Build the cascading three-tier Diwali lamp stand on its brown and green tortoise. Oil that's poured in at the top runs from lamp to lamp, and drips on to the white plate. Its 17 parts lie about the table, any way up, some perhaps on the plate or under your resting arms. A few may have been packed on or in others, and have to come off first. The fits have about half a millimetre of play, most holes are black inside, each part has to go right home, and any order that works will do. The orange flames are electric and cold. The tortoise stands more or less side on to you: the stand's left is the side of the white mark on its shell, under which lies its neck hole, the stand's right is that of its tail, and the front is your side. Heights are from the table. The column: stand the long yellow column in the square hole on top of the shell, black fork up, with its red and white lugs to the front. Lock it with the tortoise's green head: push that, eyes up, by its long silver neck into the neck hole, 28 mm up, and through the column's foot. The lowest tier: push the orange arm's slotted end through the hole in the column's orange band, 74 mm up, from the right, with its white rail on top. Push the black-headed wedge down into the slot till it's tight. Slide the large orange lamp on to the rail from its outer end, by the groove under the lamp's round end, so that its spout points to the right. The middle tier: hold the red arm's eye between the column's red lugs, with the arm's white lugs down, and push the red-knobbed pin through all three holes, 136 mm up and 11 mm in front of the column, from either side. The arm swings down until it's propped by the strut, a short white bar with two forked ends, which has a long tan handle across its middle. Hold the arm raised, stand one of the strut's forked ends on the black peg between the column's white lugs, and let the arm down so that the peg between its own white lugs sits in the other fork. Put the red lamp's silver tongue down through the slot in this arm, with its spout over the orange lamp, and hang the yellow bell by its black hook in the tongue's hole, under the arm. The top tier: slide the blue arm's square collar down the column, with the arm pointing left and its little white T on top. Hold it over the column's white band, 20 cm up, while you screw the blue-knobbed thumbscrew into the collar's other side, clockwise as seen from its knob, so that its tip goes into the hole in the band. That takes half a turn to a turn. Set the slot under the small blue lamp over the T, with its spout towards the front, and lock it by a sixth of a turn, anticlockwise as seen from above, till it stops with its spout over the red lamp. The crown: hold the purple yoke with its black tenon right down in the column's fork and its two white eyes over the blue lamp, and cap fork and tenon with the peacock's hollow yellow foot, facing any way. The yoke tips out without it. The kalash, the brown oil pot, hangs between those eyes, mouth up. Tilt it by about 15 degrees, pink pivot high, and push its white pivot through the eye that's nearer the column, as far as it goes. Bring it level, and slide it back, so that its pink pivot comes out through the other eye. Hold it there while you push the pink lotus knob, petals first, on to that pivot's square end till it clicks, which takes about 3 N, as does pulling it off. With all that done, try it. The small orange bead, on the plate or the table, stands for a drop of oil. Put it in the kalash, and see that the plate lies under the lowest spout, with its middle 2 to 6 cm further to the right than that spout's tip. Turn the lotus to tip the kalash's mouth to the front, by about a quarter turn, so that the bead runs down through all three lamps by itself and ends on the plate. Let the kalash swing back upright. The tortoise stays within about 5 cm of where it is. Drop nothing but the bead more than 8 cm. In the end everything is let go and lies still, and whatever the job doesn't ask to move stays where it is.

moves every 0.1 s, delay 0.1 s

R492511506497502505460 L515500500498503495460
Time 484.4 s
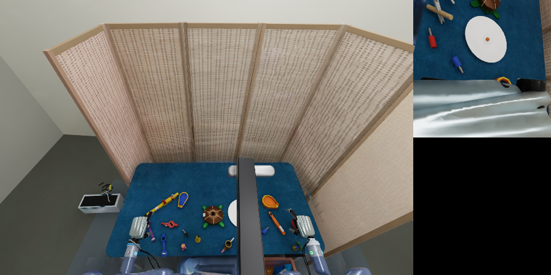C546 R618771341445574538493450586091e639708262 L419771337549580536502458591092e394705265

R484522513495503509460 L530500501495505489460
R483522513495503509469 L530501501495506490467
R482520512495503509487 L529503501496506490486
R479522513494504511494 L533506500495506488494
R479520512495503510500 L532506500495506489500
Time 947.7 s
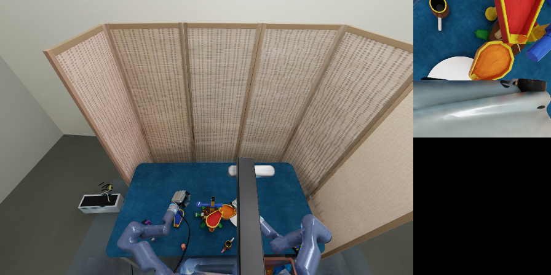C546 R544776363476597510428476564015e614702309 L466799383563578493515496599013e415716310

L477498494505513518500e484493484
L475500494504512517500e486493486
L475501494504510516500e488494487
L475502495503509515500e490495488
L479501496502506512500e492495490
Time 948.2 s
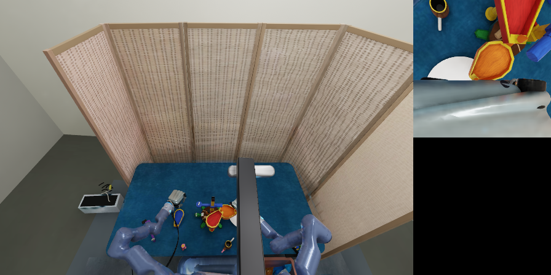C546 R544776363476597510428476564015e614702309 L456798381537592489537496593013e408713303

L483501497502504509500e494496493
L490501497501502505500e497498496
L495501498e498499498
L498501499
hold
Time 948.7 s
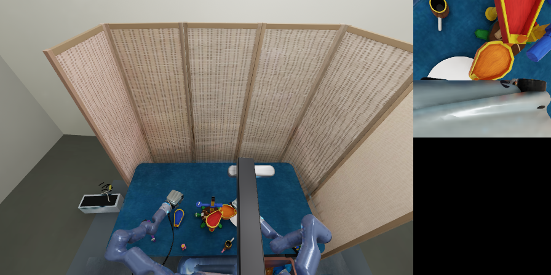C546 R544776363476597510428476564015e614702309 L450798379524597489543499590013e406712301

hold
hold
L499511499499500500513
L500519499499500499513
L500522498499500500508
L500517498
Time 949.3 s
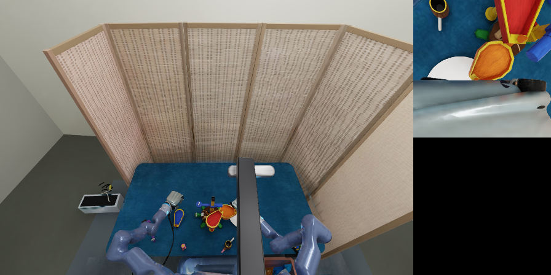C546 R544776363476597510428476564015e614702309 L450803379524596489543500590023e407715301

L500513499
L500511499
L501510499
L501508500
L500507500
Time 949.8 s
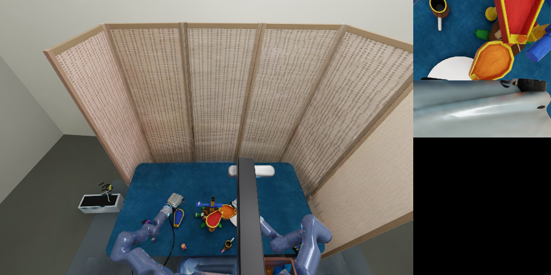C546 R544776363476597510428476564015e614702309 L450809379524596488543500590023e408720301

L500507500
L501507499
L501506499
L500503500
hold
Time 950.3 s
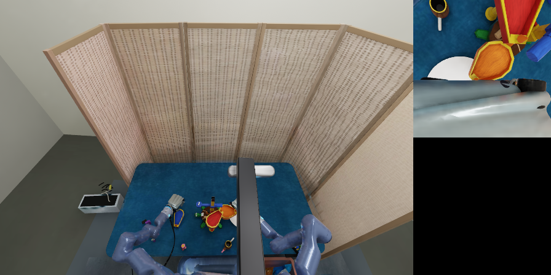C546 R544776363476597510428476564015e614702309 L451811379524596488543500590023e409723301

hold
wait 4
L502507499
L503514499
L505517497
L504516498
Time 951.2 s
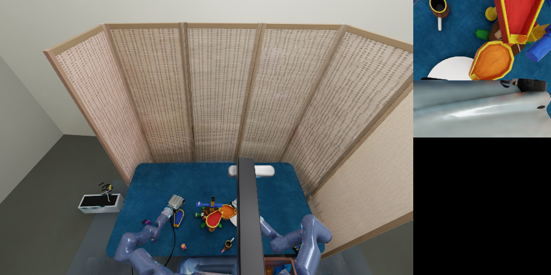C546 R544776363476597510428476564015e614702309 L451814379524596489543500590023e411725302

L504513498
L503510499
L503507501500500500486
L501506502500500500486
L502504503501500500489
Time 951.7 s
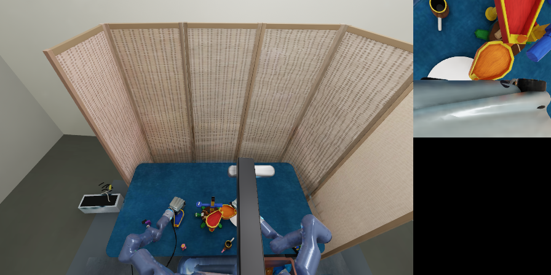C546 R544776363476597510428476564015e614702309 L452821378524596488543500590018e414730302

L501504503
L501503501
L501502499
L501502498499501500495
L501502498499501500494
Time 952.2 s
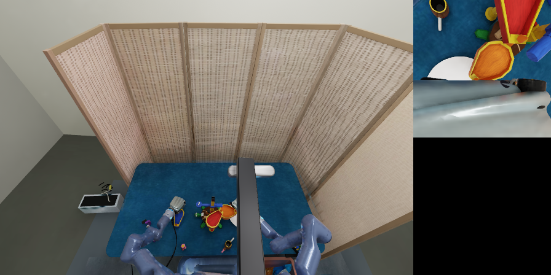C546 R544776363476597510428476564015e614702309 L452821379524597490543499591008e415732302

hold
hold
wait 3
L500496499
L500491499
L500482501
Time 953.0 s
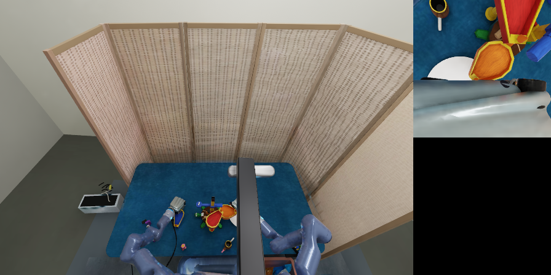C546 R544776363476597510428476564015e614702309 L453821378523597488544500590005e414731302

L498475503
L497482502
L497492502
hold
hold
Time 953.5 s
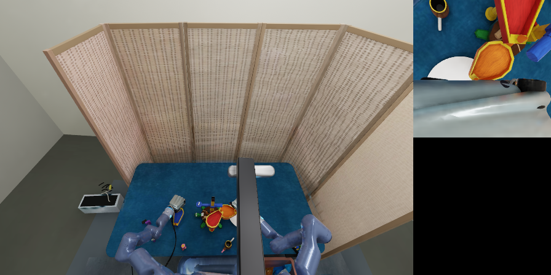C546 R544776363476597510428476564015e614702309 L453815379524596488544500590005e411725302

L500498501
L500498501
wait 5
L504478503
L508456506500501500499
L511444510500501499499
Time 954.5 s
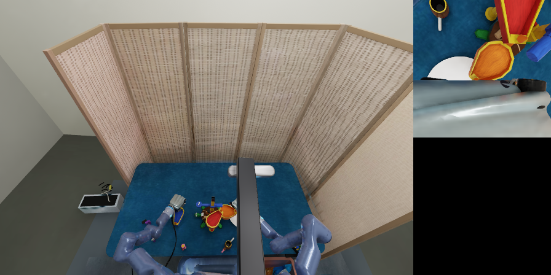C546 R544776363476597510428476564015e614702309 L454809379523597488544500590005e410721302

L514445508500502499499
L520447505
L522448504500502499499
L527449502499503499499
L528451500500503500499
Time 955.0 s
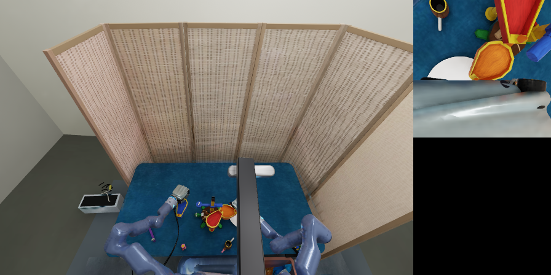C546 R544776363476597510428476564015e614702309 L463782382525596488547499588005e409700305

L533455496500503499499
L535458493500503499499
L533471491
L527483492500502500499
L521492492
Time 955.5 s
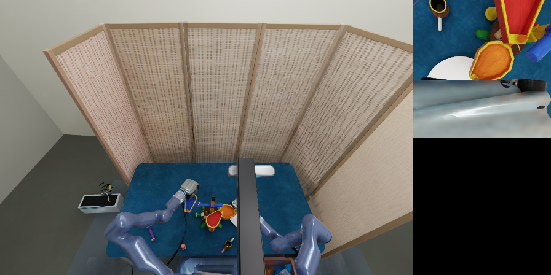C546 R544776363476597510428476564015e614702309 L479763379525596486551499586005e417681308

L517493494
L514494495500501500499
L509496497
L506501498
L506505498
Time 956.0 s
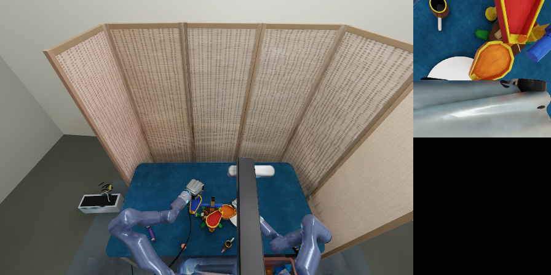C546 R544776363476597510428476564015e614702309 L486760377525596486552499586005e421677311

L507506497
L506505497
L506505497
L506505497500502500499
L506505497
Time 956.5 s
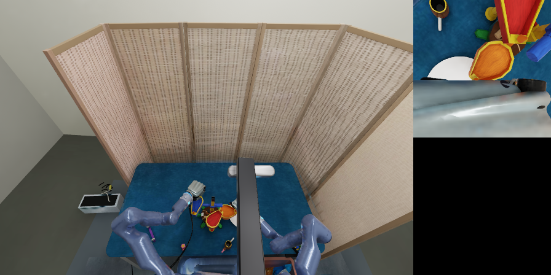C546 R544776363476597510428476564015e614702309 L488763376525596486552499585005e423679313

L503503499
hold
hold
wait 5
L500501500501500500499
L500502500502500499499
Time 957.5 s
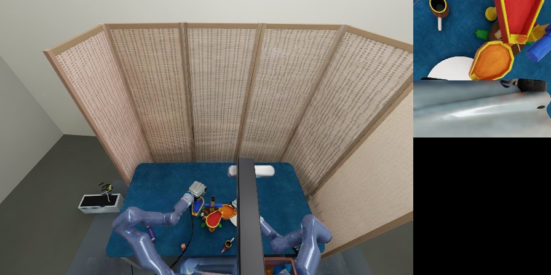C546 R544776363476597510428476564015e614702309 L489764375525596485553499585005e423680313

L500502500502500499499
L500503499
L501504500502500500499
L500505499
L500506499
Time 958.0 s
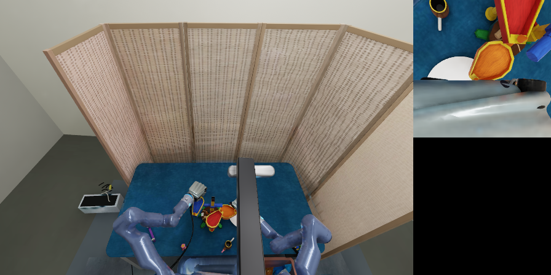C546 R544776363476597510428476564015e614702309 L489765376525596489553496585005e422683314

L500505499
L499505500
L499504500
L500500500
L500500500
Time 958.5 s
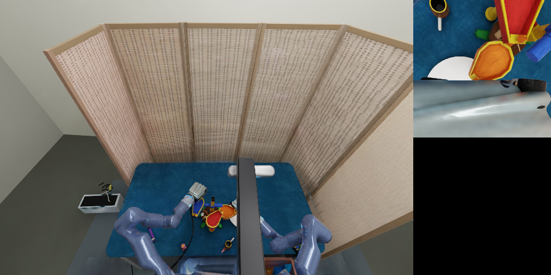C546 R544776363476597510428476564015e614702309 L489767375525596489553496585005e422685315

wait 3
L500500500
L500501499
L500502499
L500503500
L500504500
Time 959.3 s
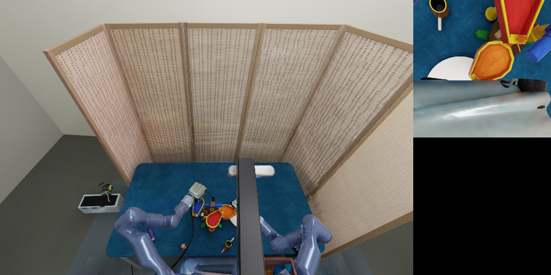C546 R544776363476597510428476564015e614702309 L489767376525596489553495585005e422685315

L500504499
L499503499
L499503499
L500503499
L500500500
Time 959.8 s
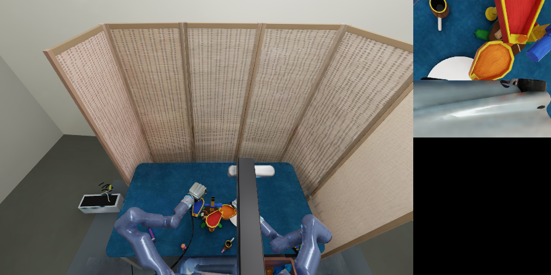C546 R544776363476597510428476564015e614702309 L489768376525596490553495585005e422686315

hold
hold
hold
hold
L500500501501498500499
L499500501501495500499
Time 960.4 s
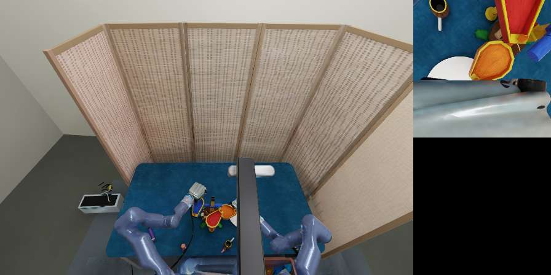C546 R544776363476597510428476564015e614702309 L489768376525596490553495585005e422686315

L499500500500494500499
L498500500499494500499
L498500500500493500499
L497501501500491500499
L497501501500489500499
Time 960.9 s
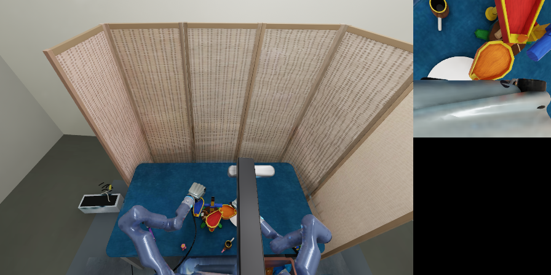C546 R544776363476597510428476564015e614702309 L488768376527596492545495589005e425686317

L496500501500488500499
L497500500500487500499
L497500500500487500499
L497500500500487500499
L497500500500487500499
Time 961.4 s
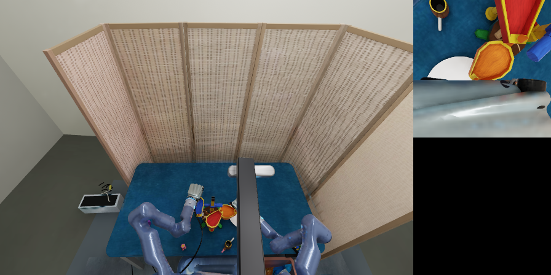C546 R544776363476597510428476564015e614702309 L487768377528596498523496597005e433688322

L497500500500488500499
L496500500500488500499
L496500500500487500499
L496500499500487500499
L497500499500487500499
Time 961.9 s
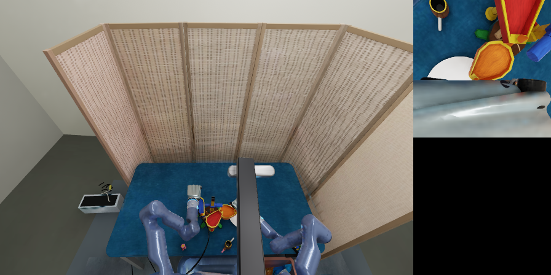C546 R544776363476597510428476564015e614702309 L485768377529596504501496600005e442692326

L497501499500487500499
L496501499500487500499
L496500498499488500499
L497500498499488500499
L497500498500488500499
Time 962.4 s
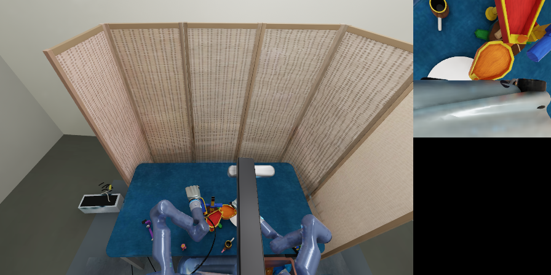C546 R544776363476597510428476564015e614702309 L483768376528596509479497598005e450696328

L497501498500490500499
L498501498500493500499
L498500499500494500499
L499500499500494500499
L499500498500494500499
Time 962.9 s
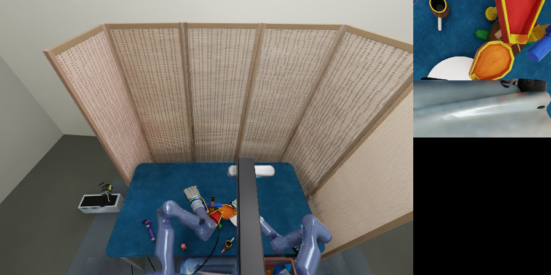C546 R544776363476597510428476564015e614702309 L482768376527595513465497594005e455699329

L499500498500494501499
L498500498499494501499
L498501498499494500499e511496500
L498501498500494500499e512495499
L499500498500495501499
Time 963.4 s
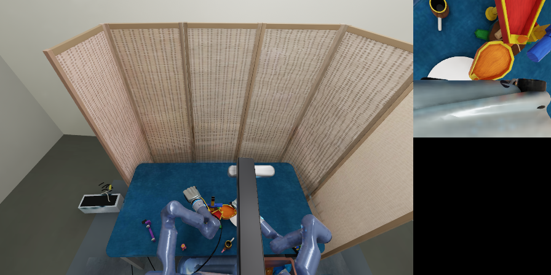C546 R544776363476597510428476564015e614702309 L481768376526595516454497589005e460699329

L499500499500497501499
hold
hold
hold
L499500499499498500499
hold
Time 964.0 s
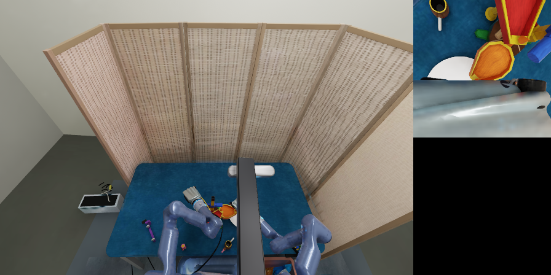C546 R544776363476597510428476564015e614702309 L481768376525595517451497587005e462699329

L499500499500497500499
L499500499500496500499
Le507495499
Le505494499
hold
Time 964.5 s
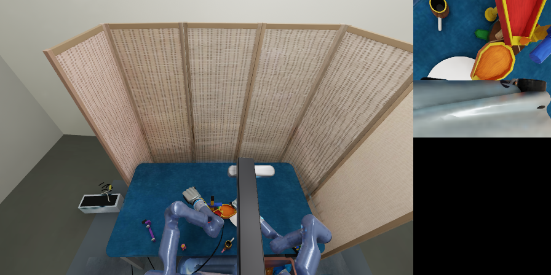C546 R544776363476597510428476564015e614702309 L481768375524596518447497585005e464699329

hold
hold
L500500500500500500517
L500500500500500500517
L500500500500500500510
hold
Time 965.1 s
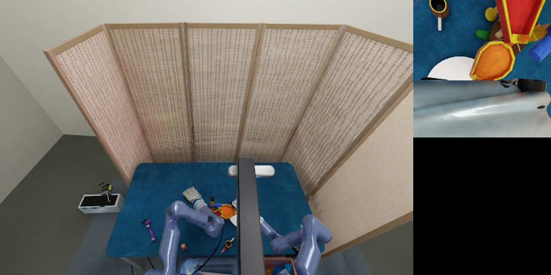C546 R544776363476597510428476564015e614702309 L481768375524595518447498585012e465698329

L499493498
L498487497
L493476494
L487470491500500500500e489467495
L479487487502500498514e485477497
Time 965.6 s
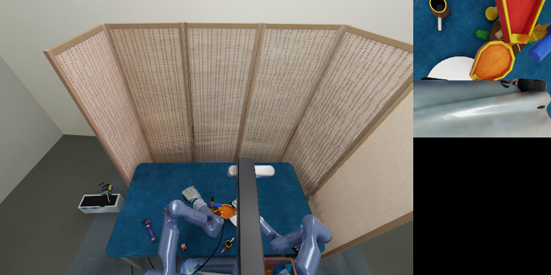C546 R544776363476597510428476564015e614702309 L480762373525595518447498585013e462694328

L474508484503500497514
L469521480501500497509
L479513487
L480514488500500499500e494501500
L477518486502500497500e494504500
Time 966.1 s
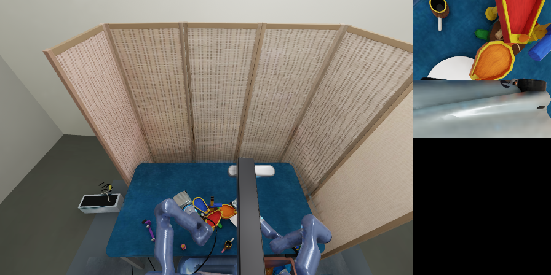C546 R544776363476597510428476564015e614702309 L469764366531593522447498585024e455692328

L471522482501501498500
L481516487
L481517488501500499500
L478521488503500496500e495517501
L472527483501500497500e494520501
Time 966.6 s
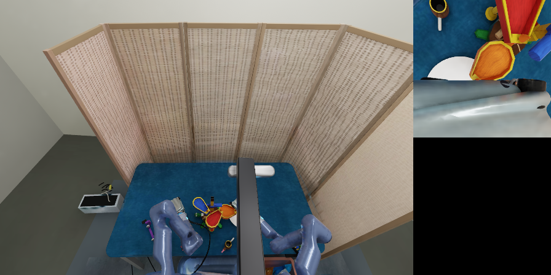C546 R544776363476597510428476564015e614702309 L459773361537589527447497585024e451697328

L482518488
L482518488500501499500
L478520487502500497500
L472526481501500497500e489528497
L482517487e498517498
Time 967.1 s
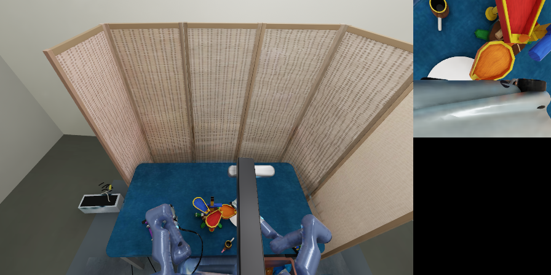C546 R544776363476597510428476564015e614702309 L448783355542586530446497584024e446707328

L481514485500501499500
L477514482502500497500
L471517477501500497500
L482511485
L481511485501500498500
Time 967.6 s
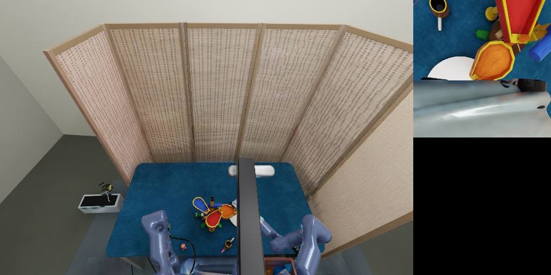C546 R544776363476597510428476564015e614702309 L438790347546583532447497585024e440717325

L477514482503500496500
L471518476502500497500e482527484
L482512484e490518489
L483514485501500498500
L478517484502500496500
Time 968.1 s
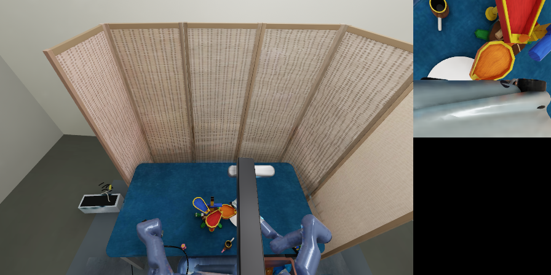C546 R544776363476597510428476564015e614702309 L428796339551579535447496584024e433727319

L472522479501500496500
L482515486
L483515485501500498500
L481516485502500496500
L479518482500500497500
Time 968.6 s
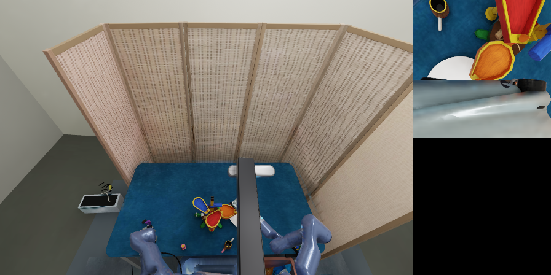C546 R544776363476597510428476564015e614702309 L419803334555574538447496584024e426733311

L484514486500500498500e483507480
L490510490e486504484
L492509493501499498500
L494510495
L495510495
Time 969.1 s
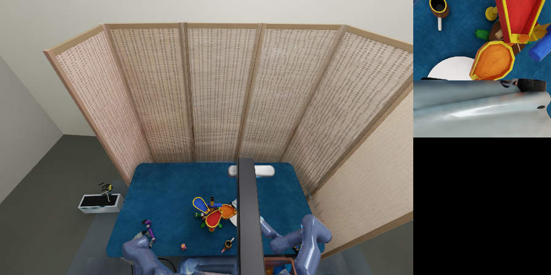C546 R544776363476597510428476564015e614702309 L411809328558571540446497584024e419737303

L496508495500500499500
L497507496
L497508495500500499500
L498507496e494502491
L497507495500500499500e493502490
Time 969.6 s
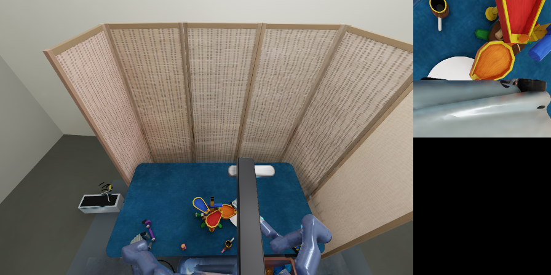C546 R544776363476597510428476564015e614702309 L409813327559570541446497584024e419740299

L497504497
L498502497
L500501498
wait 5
L505505502
L509510505
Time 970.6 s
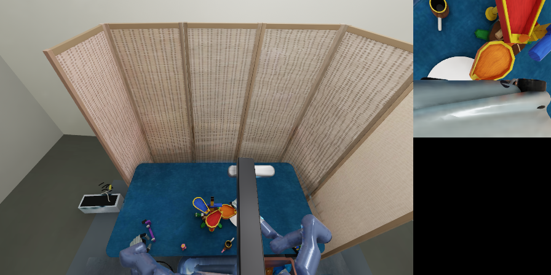C546 R544776363476597510428476564015e614702309 L409815326560569541446497584024e417740297

L511513507
L511512508
L509509506
L508507505
L504506505500500500486
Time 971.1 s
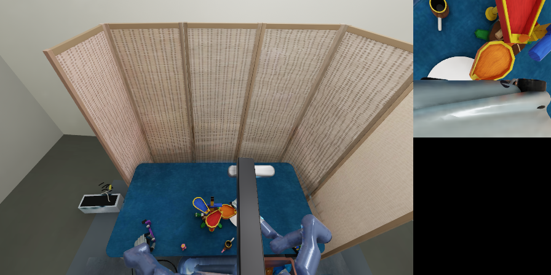C546 R544776363476597510428476564015e614702309 L413820328560569541446497584024e420743297

L502506505500500500486
L500504504500500500488
L500503503500500500495
L500502503
hold
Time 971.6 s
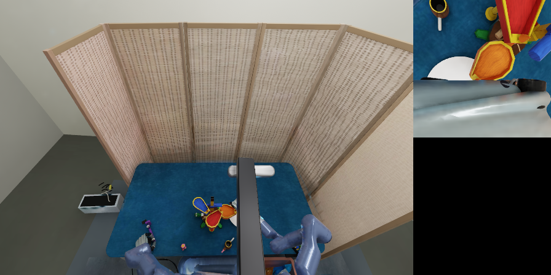C546 R544776363476597510428476564015e614702309 L414822330560569541446497584007e422744297

L500500501500500500495
L500500501500500500495
hold
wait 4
L500495500
L500490500
